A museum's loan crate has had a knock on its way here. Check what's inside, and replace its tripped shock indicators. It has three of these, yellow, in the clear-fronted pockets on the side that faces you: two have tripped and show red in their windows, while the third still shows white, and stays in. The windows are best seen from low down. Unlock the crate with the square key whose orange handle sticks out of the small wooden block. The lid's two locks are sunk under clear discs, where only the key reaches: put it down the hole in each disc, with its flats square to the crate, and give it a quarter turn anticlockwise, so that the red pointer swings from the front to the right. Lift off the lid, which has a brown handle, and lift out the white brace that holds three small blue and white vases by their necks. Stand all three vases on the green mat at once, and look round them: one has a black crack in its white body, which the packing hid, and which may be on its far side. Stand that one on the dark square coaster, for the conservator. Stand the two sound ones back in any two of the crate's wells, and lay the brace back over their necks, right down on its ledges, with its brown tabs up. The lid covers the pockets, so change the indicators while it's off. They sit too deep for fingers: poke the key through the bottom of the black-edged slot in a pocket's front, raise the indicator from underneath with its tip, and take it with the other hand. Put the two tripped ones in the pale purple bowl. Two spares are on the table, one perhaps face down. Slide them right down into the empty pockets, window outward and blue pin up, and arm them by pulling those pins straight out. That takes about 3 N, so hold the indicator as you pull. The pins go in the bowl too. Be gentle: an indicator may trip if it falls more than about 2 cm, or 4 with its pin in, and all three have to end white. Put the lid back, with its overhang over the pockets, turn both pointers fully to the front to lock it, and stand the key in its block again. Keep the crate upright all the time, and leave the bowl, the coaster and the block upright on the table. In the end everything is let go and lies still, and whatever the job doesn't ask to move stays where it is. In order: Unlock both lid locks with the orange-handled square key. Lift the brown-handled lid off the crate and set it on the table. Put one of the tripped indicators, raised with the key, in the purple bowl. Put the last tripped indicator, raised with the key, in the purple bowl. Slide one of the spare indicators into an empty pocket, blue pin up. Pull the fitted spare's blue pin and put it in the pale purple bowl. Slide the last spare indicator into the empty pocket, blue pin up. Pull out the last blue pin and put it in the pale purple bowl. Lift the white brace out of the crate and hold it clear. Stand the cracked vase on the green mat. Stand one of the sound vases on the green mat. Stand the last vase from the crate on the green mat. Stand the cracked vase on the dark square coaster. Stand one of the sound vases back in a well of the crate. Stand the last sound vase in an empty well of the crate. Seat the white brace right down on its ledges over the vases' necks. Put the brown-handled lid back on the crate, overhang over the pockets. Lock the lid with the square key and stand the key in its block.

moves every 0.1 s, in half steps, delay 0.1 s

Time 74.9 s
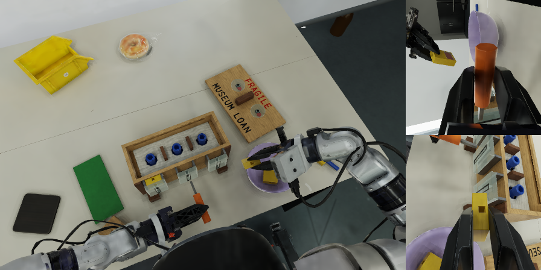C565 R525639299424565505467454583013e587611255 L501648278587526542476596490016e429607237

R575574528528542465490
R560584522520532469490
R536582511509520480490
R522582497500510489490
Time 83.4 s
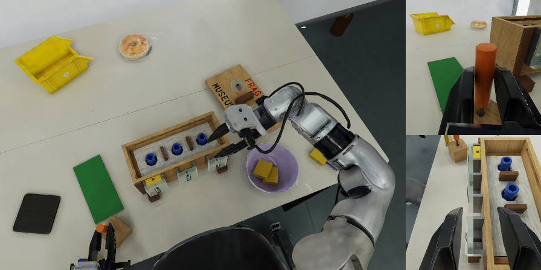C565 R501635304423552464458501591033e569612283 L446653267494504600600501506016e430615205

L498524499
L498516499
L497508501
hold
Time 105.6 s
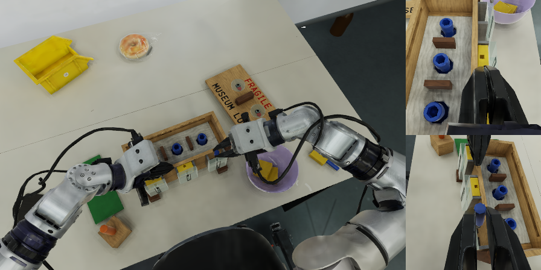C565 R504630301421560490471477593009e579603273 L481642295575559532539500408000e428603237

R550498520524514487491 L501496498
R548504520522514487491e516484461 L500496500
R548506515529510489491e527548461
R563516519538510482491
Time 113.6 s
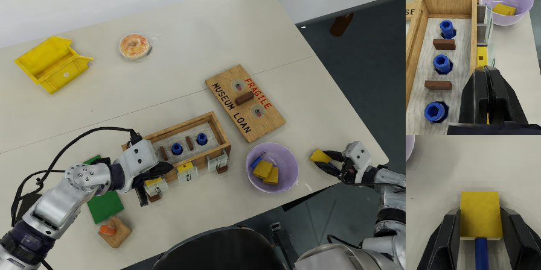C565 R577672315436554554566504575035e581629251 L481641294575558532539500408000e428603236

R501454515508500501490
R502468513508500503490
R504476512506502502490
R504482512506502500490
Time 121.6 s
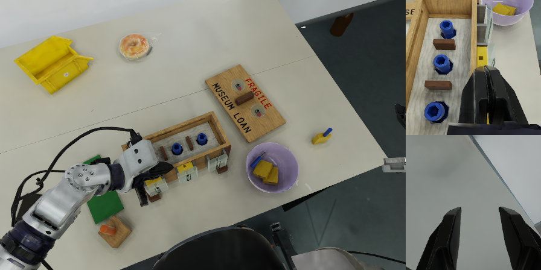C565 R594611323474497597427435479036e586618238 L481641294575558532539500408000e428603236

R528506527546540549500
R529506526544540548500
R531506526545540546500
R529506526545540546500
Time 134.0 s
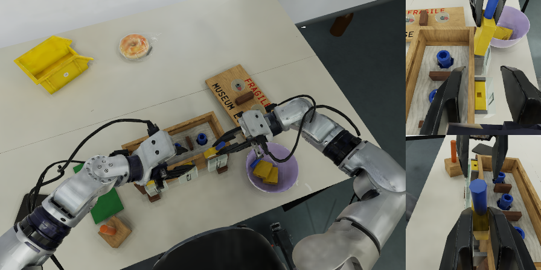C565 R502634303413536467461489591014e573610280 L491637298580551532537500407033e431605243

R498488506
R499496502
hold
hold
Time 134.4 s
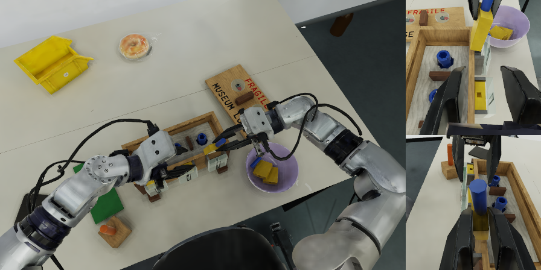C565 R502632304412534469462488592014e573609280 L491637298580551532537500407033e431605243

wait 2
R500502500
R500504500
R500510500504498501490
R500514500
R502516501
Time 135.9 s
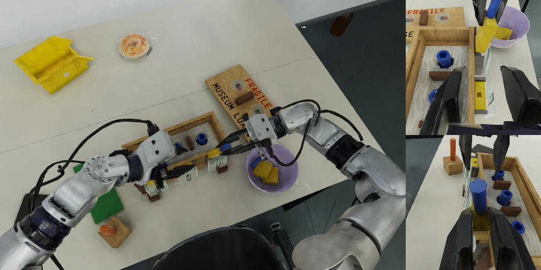C565 R504636303411534469462485591014e574611279 L491637298580551532537500407033e431605243

R507512509473492486490
R502516511463492478490
R498516510463494474490
R497522508479498471490
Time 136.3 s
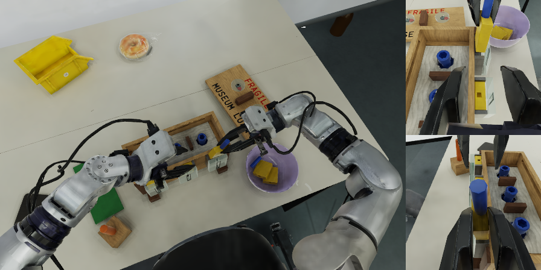C565 R504637304415535460457500590014e571612281 L491637298580551532537500407033e431605243

R497524503494500470490
R494526498505500468490
R491526495510500467490
R495524496506500477490
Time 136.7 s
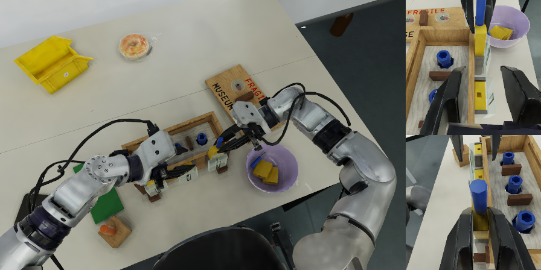C565 R503639305422546458458510590014e568610284 L491637298580551532537500407033e431605243

R499526497504500489490
R500522500
R498520499
R500514500
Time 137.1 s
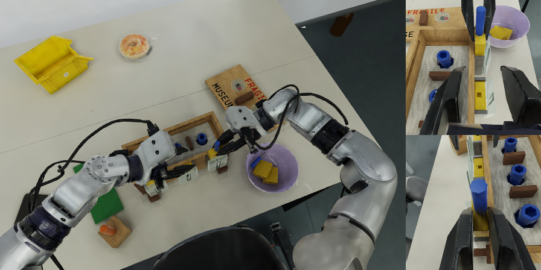C565 R503643305425552460459511591014e568609284 L491637298580551532537500407033e431605243

R500510500
R500508500
R500508500
R501506498
R501506498
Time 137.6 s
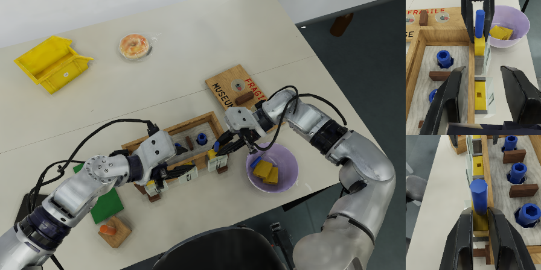C565 R503643305425552460459511591014e568609284 L491637298580551532537500407033e431605243

R501504498
hold
hold
hold
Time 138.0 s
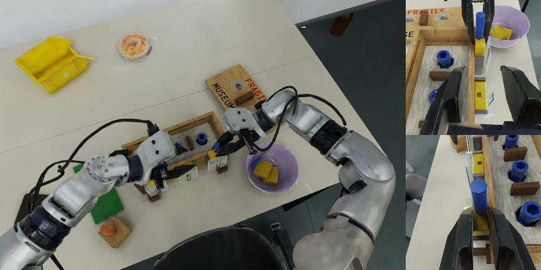C565 R503644305425553460459511591014e568609284 L491637298580551532537500407033e431605243

hold
R500500500498500499516 L506504502500500500467
R500500500500500500516 L511508506499500502467
R499500502500500500513 L524518511498498506482
L532526516497498509500
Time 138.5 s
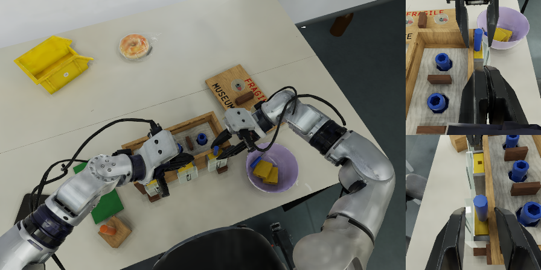C565 R503644304425553460459511590029e568609284 L494638300579552532537500407000e432606245

L536532518494498511500
L535534519494496511500
R502494501504500501500 L524528515497496509500
R506488502505500504500 L515520512497496508500
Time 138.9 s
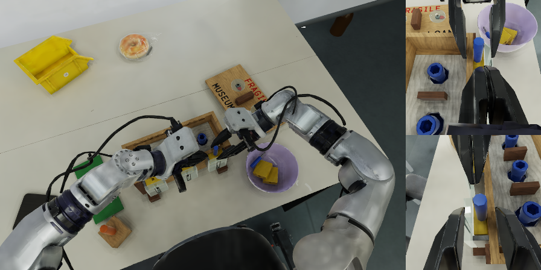C565 R503644305425553460459511591029e568609284 L500642302577556531537500407000e436607251

R511478504510500508500 L504512506
R514470507514500509500 L501508503
R511472506512500509500
R508474503509500510500
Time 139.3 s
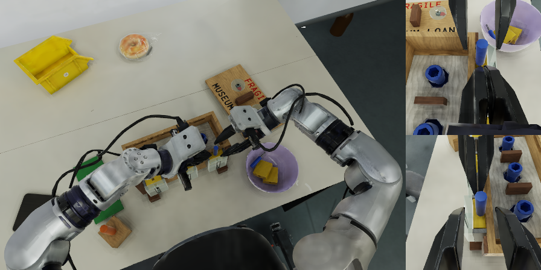C565 R505641306424554463459504591029e570608283 L501644303575558532539500408000e437607253

R504484501504500508500
R502490501
R500494500
R500496500
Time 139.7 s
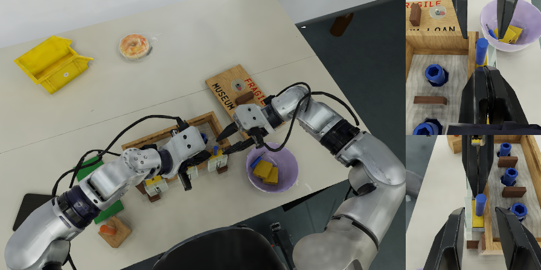C565 R505639306423553464458500591029e571607283 L501644303575558532539500408000e437608253

hold
hold
hold
hold
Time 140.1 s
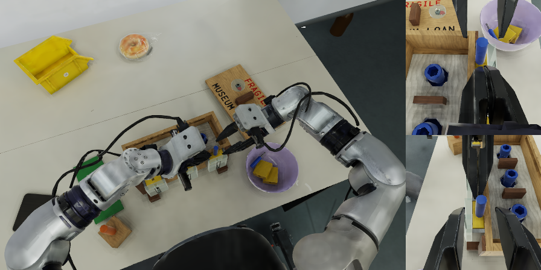C565 R505638306422552464458500591029e571607282 L501644303575558531539500408000e437608253

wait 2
R496504499501500498500
R492506499 L502502501
R489510496 L502504501
R483512494 L503508503
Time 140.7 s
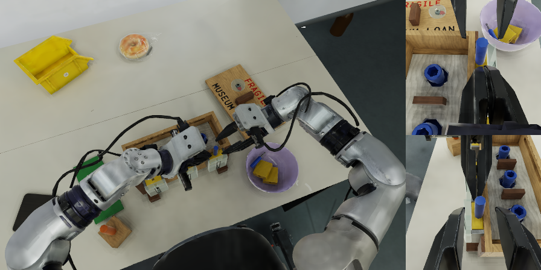C565 R504638306422551465459500591029e571607283 L502645303575558531539500408000e438608253

R486512493 L503510503
R489512494 L504510501
R493508495 L502508501
R495506496 L502506501
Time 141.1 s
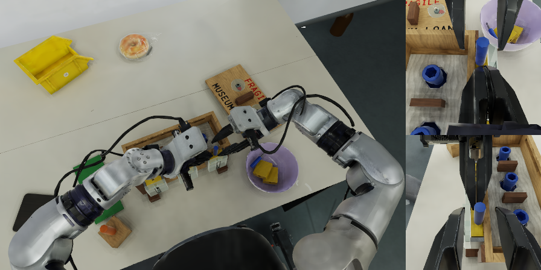C565 R503640305422551465459500591029e570608283 L502646303575559531539500408000e438608254

R497506497501498496470 L502504501
R498506499501498496470
R498504499501498496485
R498504499501498496492
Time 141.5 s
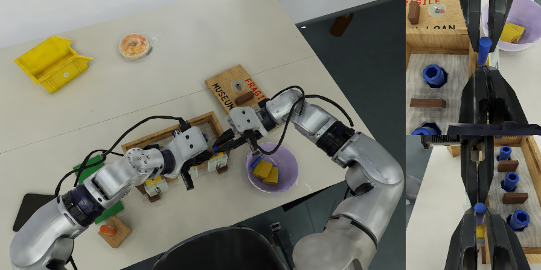C565 R502640305422552464459500591009e570608283 L502646304575559532539500408000e438608254

R498504499501500498492
R499502497501500498492
hold
R499498497
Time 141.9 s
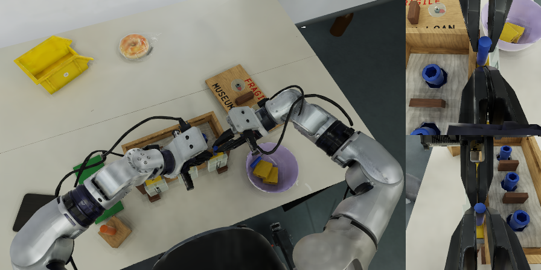C565 R502640305423552465459500591009e570608283 L502646304575558532539500408000e438609254

R499492497
R501488498
R500482500
R500476500
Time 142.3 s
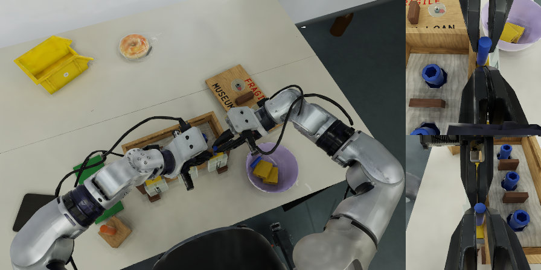C565 R502640305423554465459500591009e570607283 L502646304575558532539500408000e438609254

R500468500
R500462500
R499458502
R501460503
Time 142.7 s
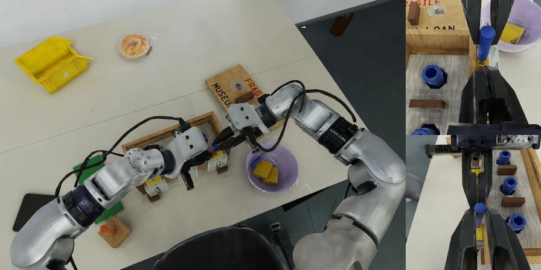C565 R502636305424554465458500591009e570605283 L502646304575558532539500408000e438609254

R502466501
R502474501
R502482501
R501486503
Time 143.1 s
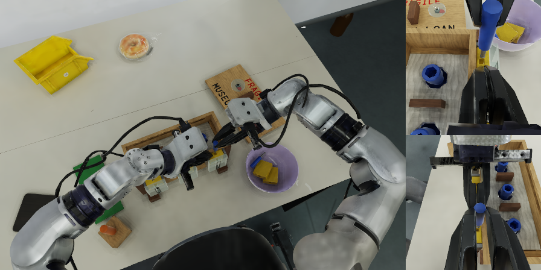C565 R502632305424554464458501591009e570604283 L502646304575558532539500408000e438609254

R501490503
R501490503
R501490503
R501490503
R501492503
R501496503
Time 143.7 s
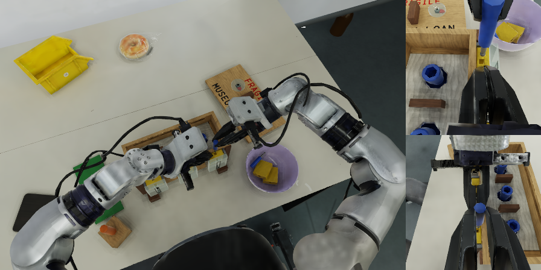C565 R502631305423553464458500591009e570603283 L502646304575558532539500408000e438609254

hold
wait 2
R507500498503502492491 L496494499
R514500497505502487492 L491488497
R531502492512506468492 L472474490500496494500
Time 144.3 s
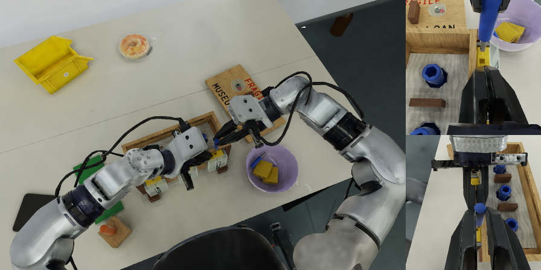C565 R503630305424555466459500591009e571602283 L502647304574559532539500408000e437609253

R545508489518510451492 L454460485503492486500
R561518484528516442492 L427456478508484467540
R571530481530516443491 L411458470511480453540
R574542484534514459491 L393458467518474451540
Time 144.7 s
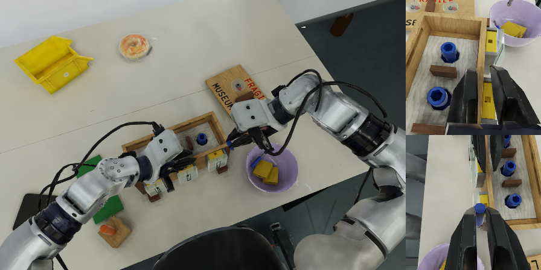C565 R511629303439576479465498594009e575594277 L490643301577551540548495413022e431608242

R571550488539512476492 L388452469523474455540
R564556487543506494492 L379454469522474474537
R554554486545500506492 L372454470522474491521
R549556484545496512492 L381460471518476502507
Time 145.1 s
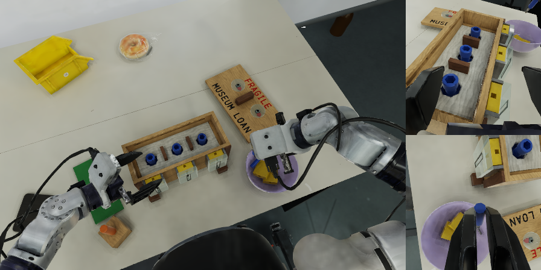C565 R526637303450586506474478594009e580585263 L468640294576531557562491422078e427607222

R549558482541494515492 L393466473516478508500
R544568480532496512492 L421476482512484507500
R540578478524498509492 L444482490509488505500
R530578481514500503492 L472488496504494501500
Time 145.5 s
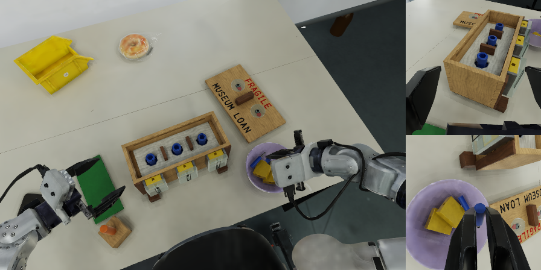C565 R535646303443576530477449583009e580580256 L450635290567529568571500430082e427600214

R521574482 L484494496
R516552487 L492498497
R517538489 L492498497
R515524488 L492498497
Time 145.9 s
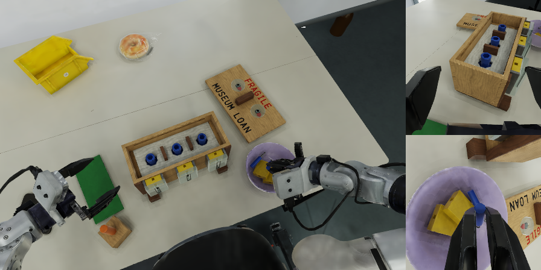C565 R536653303441574533477446581009e581583259 L449635290567529569572500430082e427599214

R511520487495500496492 L492498497
R509518486495500496522 L494498500
R509518486494500498522
R510518484492500497515
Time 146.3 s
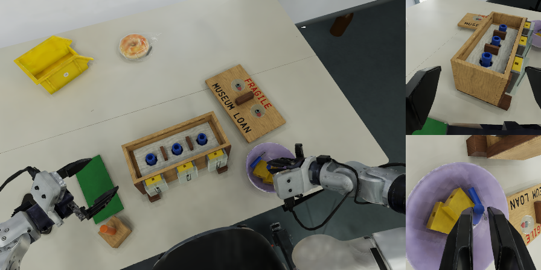C565 R536654303442574534477445580028e581583260 L448634290566529569572500431082e427599213

R508516484492500497500
R504510489
R503506492
R504504495
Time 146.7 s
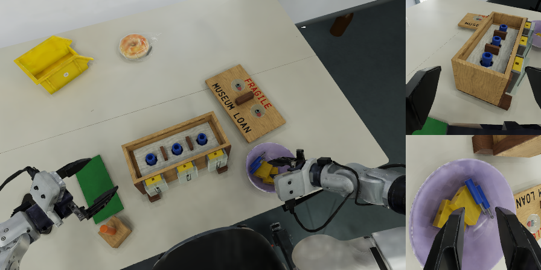C565 R537656302442575532477447582029e581584260 L448634290566529569573500431082e428599213

R501502496
hold
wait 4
R498494506
R497486509
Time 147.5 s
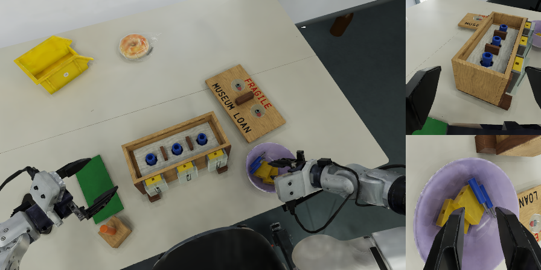C565 R538656301443576531476448582029e581583260 L448634290566529569573500431082e428599213

R490466522
R483450534501500503500
R468440546493494506500
R458438551486488508500
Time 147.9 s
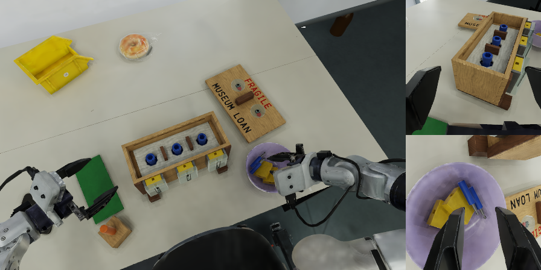C565 R536652304443577529474450582029e581583260 L448634290566529569573500431082e428599213

R443442556476482513516
R435446555469478514516
R431452556467478515509
R431452556467478514500
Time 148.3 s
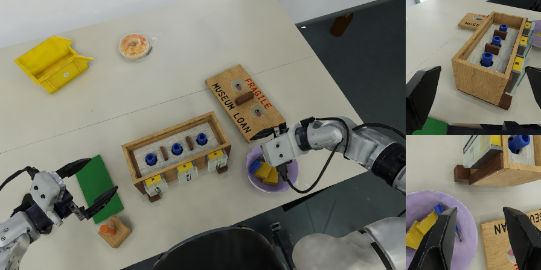C565 R525645310436576506464463586044e580591269 L448634290566529569573500431082e428599213

R426462545470486506500
R421468535473494499500
R410482518476502485500
R400494506477508475500
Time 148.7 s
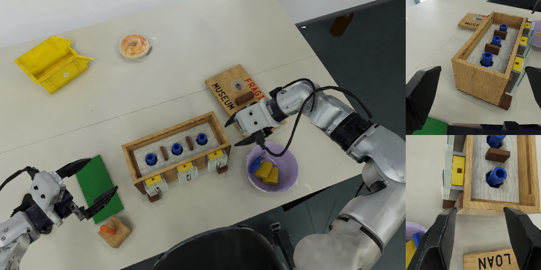C565 R510641316435574484455480587045e570599283 L448634290566529569573500431082e428599213

R406504500481510470500
R420510498485512471500
R444504503490510479500
R460496505497508486500
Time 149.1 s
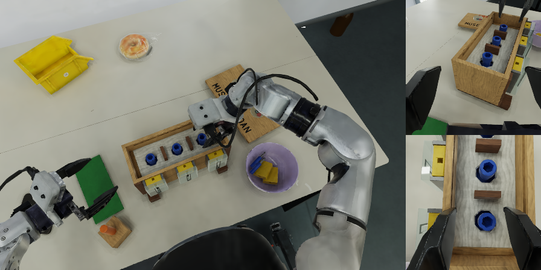C565 R492644313449582475456500590045e554600292 L448634290566529569573500431082e428599213

R478490507500506494500
R486484508e488502504
R491482507
R487478506504500506500
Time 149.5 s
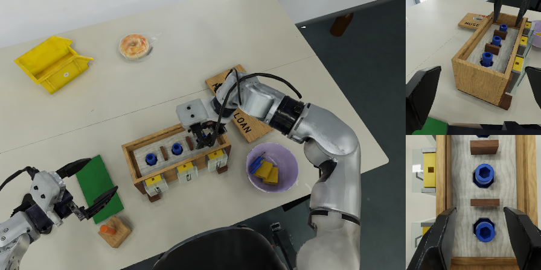C565 R491646314452584474459504591045e550600293 L448634290566529569573500431082e428599213

R488480504504500506500
R489482502504498506500
R490484503
R493488502
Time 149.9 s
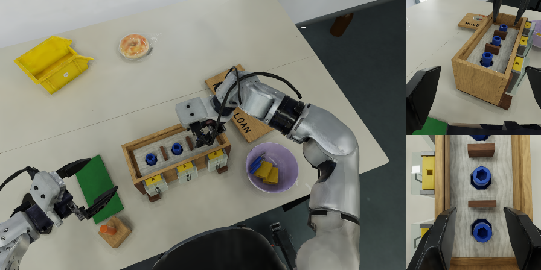C565 R490644314451584475459503591045e550601293 L448634290566529569573500431082e428599213

R495492502
R497496501
hold
hold
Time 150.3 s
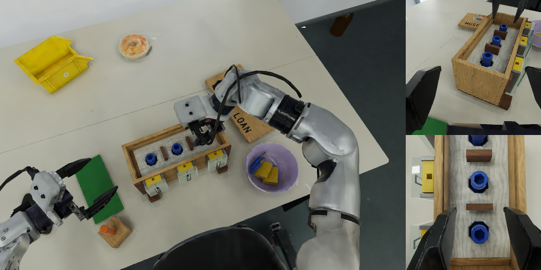C565 R489643314450583476458501591045e550601293 L448634290566529569573500431082e428599213

hold
R498508499
R498514499
R496530499
R495544496501502498500
R497548497
R499546497
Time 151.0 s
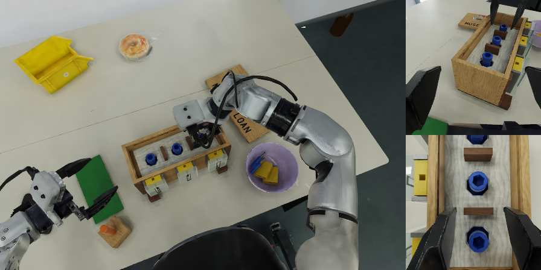C565 R488648314450583477459500591045e549603293 L448634290566529569573500431082e428599213

R499534496
R501524498
R503516499
R503512497
